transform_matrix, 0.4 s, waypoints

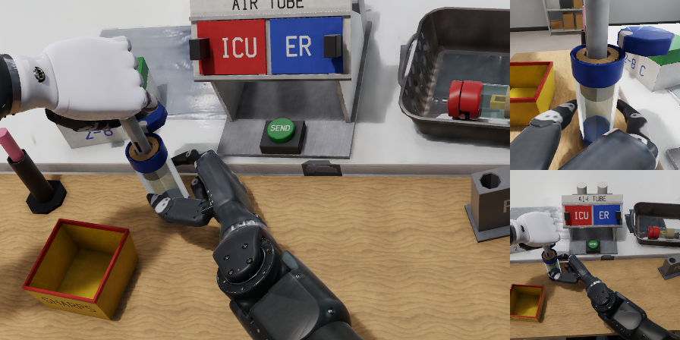R 491 170 36, 12 96 -25, 99 -13 0, 41, tips 8 88 167, 8 148 177, -5 102 119, -25 104 120, -43 106 119. L 497 169 145, 45 21 -87, 43 -90 1, 12, tips -17 91 164, -17 133 174, -2 100 118, 18 103 120, 36 106 119. Camera 18 -210 693, 58 31 -76, 22 -95 -22
right matrix: 0.031 0.992 0.124 0.491 0.247 -0.128 0.961 0.170 0.969 0.001 -0.248 0.036; gripper: 0.041; thumb: 0.008 0.088 0.167; index: 0.008 0.148 0.177; middle: -0.005 0.102 0.119; ring: -0.025 0.104 0.120; little: -0.043 0.106 0.119
left matrix: 0.784 0.430 0.448 0.497 0.378 -0.903 0.205 0.169 0.493 0.008 -0.870 0.145; gripper: 0.012; thumb: -0.017 0.091 0.164; index: -0.017 0.133 0.174; middle: -0.002 0.100 0.118; ring: 0.018 0.103 0.120; little: 0.036 0.106 0.119

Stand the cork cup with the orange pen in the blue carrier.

right matrix: 0.031 0.992 0.124 0.491 0.246 -0.128 0.961 0.170 0.969 0.001 -0.248 0.036; gripper: 0.000
left matrix: 0.788 0.424 0.447 0.496 0.370 -0.906 0.206 0.167 0.492 0.003 -0.870 0.129; gripper: 0.000
